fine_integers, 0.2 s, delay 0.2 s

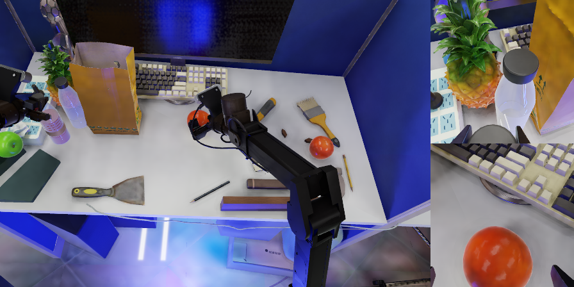R 535 -87 101, 67 42 -61, 53 -85 0, 87. L 521 354 193, 80 -32 -51, -36 -93 1, 32. Camera 0 -5 846, 50 -12 -86, -7 -99 10
53507,-8730,10073,-25189,-7290,-12359,8690,52129,35412,19318,25310,-4635,14355,3216

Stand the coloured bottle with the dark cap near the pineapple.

52935,-9025,8832,-25542,-7343,-11728,8700,53624,35794,18844,25328,-4567,14669,0
